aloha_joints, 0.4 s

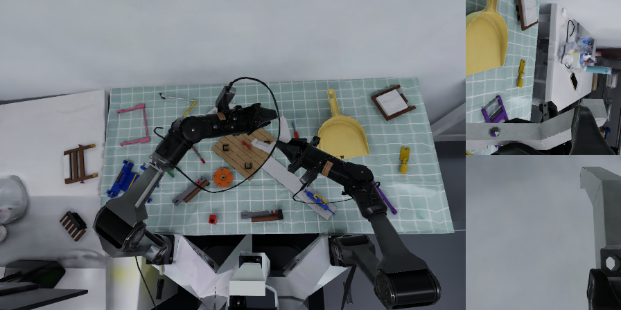R joints 7 66 -34 -81 -47 -95, 280 -99 278, 55 80 -23, -72 60 36, 16. L joints -33 92 -89 -51 44 -28, 321 -57 364, 31 -85 -43, 7 -43 90, 28. Camera 0 -11 1062, 30 6 -95, 1 -100 -6
[-0.577, 1.600, -1.551, -0.888, 0.769, -0.484, 0.28, 0.125, 1.144, -0.589, -1.410, -0.827, -1.655, 0.16]

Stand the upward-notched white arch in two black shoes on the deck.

[-0.550, 1.564, -1.533, -0.889, 0.814, -0.475, 0.29, 0.125, 1.143, -0.589, -1.411, -0.828, -1.654, 0.00]
